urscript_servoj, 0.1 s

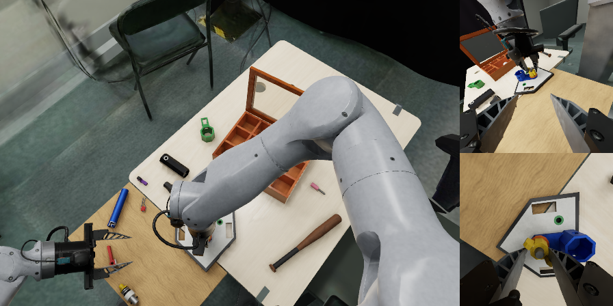R joints -11 -64 -35 -97 109 46 -27, 308 -61 47, -1 1 -100, 83 -55 -1, 34. L joints 33 -42 9 -64 -39 -47 -57, 347 121 116, -20 -86 -47, -89 36 -27, 54. Camera 91 -19 902, 41 -23 -88, -48 -88 0
servoj([-0.1892, -1.1241, -0.6150, -1.6900, 1.8954, 0.8109, -0.4675]) # right
rq_move(146) # right
servoj([0.5723, -0.7251, 0.1541, -1.1145, -0.6844, -0.8217, -1.0012]) # left
rq_move(79) # left

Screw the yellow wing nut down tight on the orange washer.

servoj([-0.0832, -1.1142, -0.6463, -1.7652, 1.9453, 0.8181, -0.4690]) # right
rq_move(136) # right
rq_move(75) # left
